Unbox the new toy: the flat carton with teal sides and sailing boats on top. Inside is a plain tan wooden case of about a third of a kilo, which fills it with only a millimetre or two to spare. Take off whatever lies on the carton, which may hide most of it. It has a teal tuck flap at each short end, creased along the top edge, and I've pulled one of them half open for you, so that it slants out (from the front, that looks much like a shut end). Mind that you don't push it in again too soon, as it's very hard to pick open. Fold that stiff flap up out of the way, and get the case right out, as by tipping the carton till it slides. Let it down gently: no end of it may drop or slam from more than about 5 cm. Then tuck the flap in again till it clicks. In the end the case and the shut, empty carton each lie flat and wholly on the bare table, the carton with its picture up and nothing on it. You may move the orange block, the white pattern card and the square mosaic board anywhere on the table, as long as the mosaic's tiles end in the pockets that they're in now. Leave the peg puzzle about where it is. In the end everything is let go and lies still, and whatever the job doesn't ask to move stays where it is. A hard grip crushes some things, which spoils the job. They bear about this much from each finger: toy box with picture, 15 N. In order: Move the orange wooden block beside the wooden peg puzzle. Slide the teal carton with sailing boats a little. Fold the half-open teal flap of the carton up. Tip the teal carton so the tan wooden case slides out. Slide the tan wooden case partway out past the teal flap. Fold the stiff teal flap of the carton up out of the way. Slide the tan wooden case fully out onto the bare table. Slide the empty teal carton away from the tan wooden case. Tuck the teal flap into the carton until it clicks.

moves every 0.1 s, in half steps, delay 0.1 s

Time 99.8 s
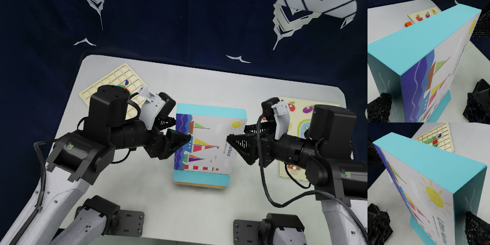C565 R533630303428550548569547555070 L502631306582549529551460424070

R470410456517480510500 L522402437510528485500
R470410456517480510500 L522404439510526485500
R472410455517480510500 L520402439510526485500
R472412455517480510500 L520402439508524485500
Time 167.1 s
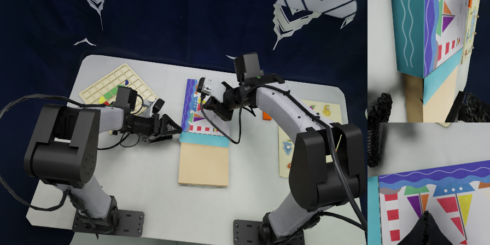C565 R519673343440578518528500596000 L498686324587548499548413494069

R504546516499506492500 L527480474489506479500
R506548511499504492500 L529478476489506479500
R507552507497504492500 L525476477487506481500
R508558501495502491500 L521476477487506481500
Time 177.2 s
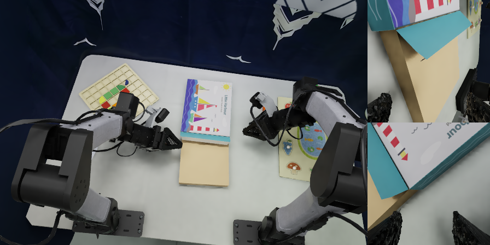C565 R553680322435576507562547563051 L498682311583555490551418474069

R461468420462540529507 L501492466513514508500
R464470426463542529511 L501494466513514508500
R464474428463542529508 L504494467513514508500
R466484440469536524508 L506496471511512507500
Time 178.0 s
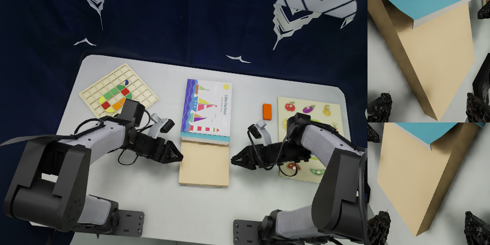C565 R544683301425566503565571526069 L497685304576563487555426462070

R480496505505510507500 L516498496506502497500
R483492506505508507500 L516496500506502497500
R483490510507508507500 L516498500
R481488513507506507500 L516498502
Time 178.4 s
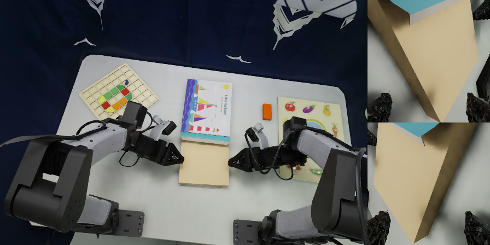C565 R542686300425566504565572524069 L498686304576564488555427459070

R480488513507506507500 L516500500
R480486513507506507500 L516502498
R481486513505506507500 L514502498
R485482512505506507500 L512500498
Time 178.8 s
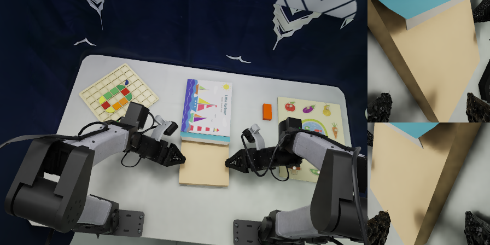C565 R540688300425567505565571525069 L500687304576564488554427458070

R489478511505506507500 L510496499
R493476509505506507500 L510494499
R493476507503506508500 L510494497496498497500
R493476505503504508500 L510494497496498497500
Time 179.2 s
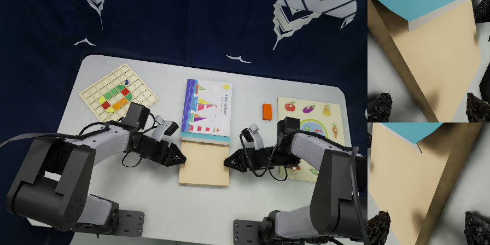C565 R540689301426567505566571525069 L500687304576564489554427458070

R493476505503504508500 L508496497
R493478505503504508500 L506494497
R494484501501502506500 L504494499
R496492499 L504494497
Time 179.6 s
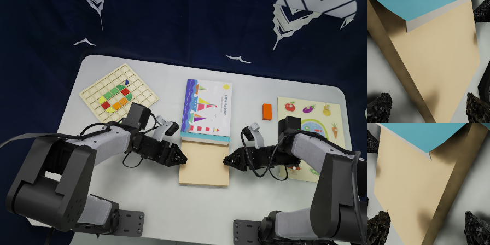C565 R539686302424564508564572526069 L501688304576564489555427460070

R499496496 L504494497
R499498496 L502494498
L502494500
L502494500
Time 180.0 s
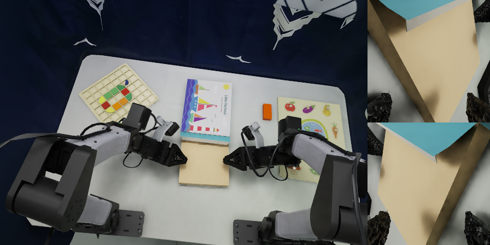C565 R539686302423564508563573525069 L501688304576563488555426460070

L502496500
hold
hold
hold
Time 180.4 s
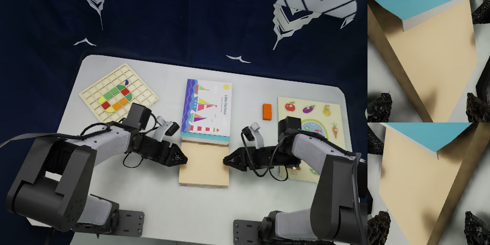C565 R539686301423564508563574524069 L501687304577563488554426460070

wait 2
R494500503 L506498501
R486500504 L514498500
R480498505 L520496499
R476498505 L524494499500500500500
R479492507507502505500 L523486503501502494500
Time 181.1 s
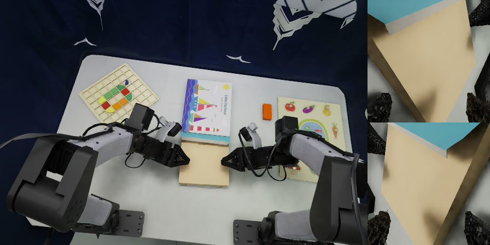C565 R536685301423564505563574524069 L504687303577562487553425459070

R478490505506504511500 L523478503503502490500
R476482501505502520500 L523464505504506481500
R474476499505500524500 L525452503507508475500
R471472494507500523500 L524446499507510473500
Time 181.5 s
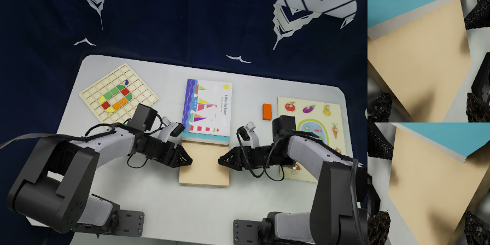C565 R534684301422562506561576523069 L505686302578561486552425459070

R466466488510500527500 L526438495508512471500
R467466478510500527500 L522438483508512471500
R466468472509498525500 L521442473506512471500
R465470466507498525500 L519446463506512471500
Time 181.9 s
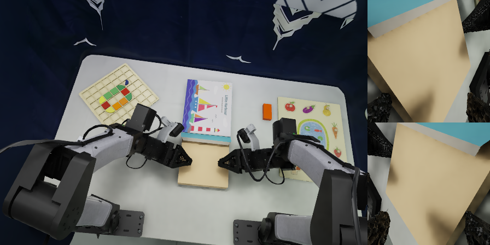C565 R534683298421561507561576523069 L504684301579560487551425458070

R465472464507498525500 L519450459505512473500
R466472460507498523500 L521454457503512473500
R466474460505498524500 L521456457503512475500
R466474458505498522500 L520458455501512476500
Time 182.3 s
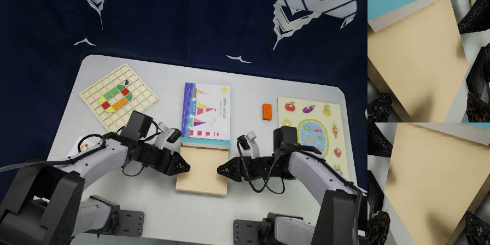C565 R533682292421560509560576524069 L503683295580559488549425457070

R468476456503498522500 L520458455501510476500
R465476452503496522500 L518458455503510477500
R465476450501496522500 L518458453503512477500
R463478448499496522500 L515458458503512477500
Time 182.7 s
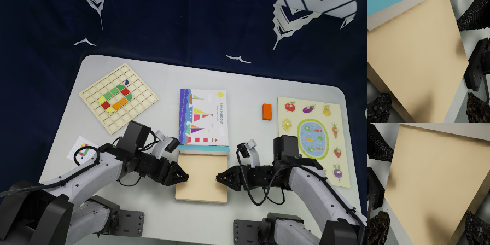C565 R531682286421560511561575526070 L502683288580558488549424457070

R463478450499496522500 L515460460503512479500
R466478458497494523500 L516460468503512479500
R467480462497494523500 L519460473503510479500
R470480468497494523500 L519462477503510479500
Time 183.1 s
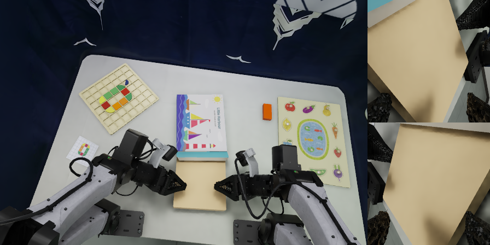C565 R530682282421560512561575526070 L500683283580558487548424457070

R469482466497494523500 L519464479503510479500
R470482470497494523500 L520464483505512479500
R472486473497494523500 L520468487504510481500
R475490475497494523500 L521472489504510481500
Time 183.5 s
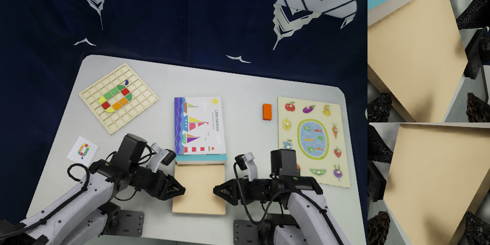C565 R529683279421560512561575526070 L499683280580558487549424458070

R475492477495494521500 L519474491504510481500
R475490481497494521500 L520472497506510481500
R476486485499496520500 L523466503508508481500
R478484487501496520500 L523464505508508481500
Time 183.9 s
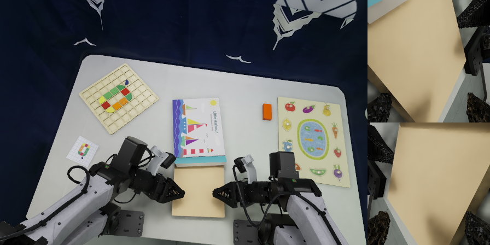C565 R529684277421560511561575525070 L499685278580558486549423459070

R478484489501496520500 L523464505508508481500
R478484489501494520500 L523464505510510481500
R478484489499494520500 L523464505510510481500
R478484489499494520500 L523464505510510481500
R478484489501494520500 L523464505510510481500
R481490490500494518500 L521472505508508483500
R483498490500494516500 L519482506508508485500
R491504493499496510500 L510492503507504491500
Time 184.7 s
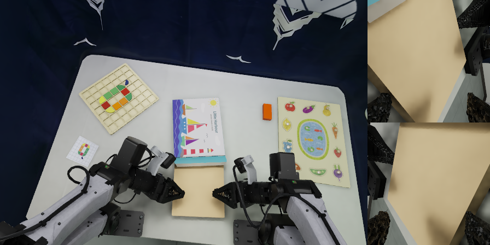C565 R529684277421560511561575525070 L499685278580558486549423459070

R499510496500496502500 L502502500504500499500
R514508498499496496500 L488502500503498506500
R528502500501496490500 L474502499502494512500
R540486511501496490500 L461490511500494512500
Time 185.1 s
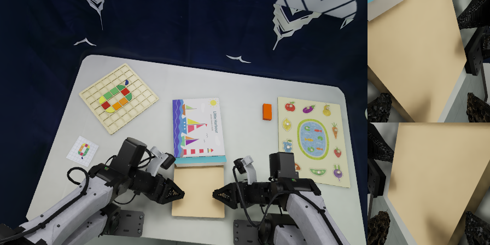C565 R530684277421560509561576523070 L498685278580558486549423458070

R543472523505494489500 L455480524498496512500
R539466535503492492500 L462464545499500510500
R532466542501492494500 L471456554501504506500
R524474557499494494500 L479462557499504504500
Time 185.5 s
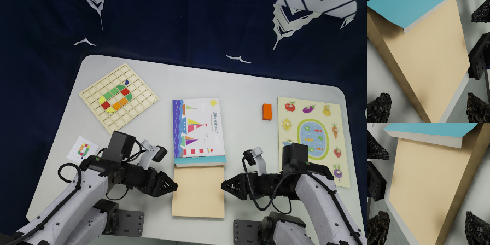C565 R536678284422562510562574524070 L493681286578562492554426460070

R517484568499500494500 L486470562498500502500
R513496553 L492480545
R510504561497506496500 L497486551500496500500
R508508578501508496500 L500490561498490500500
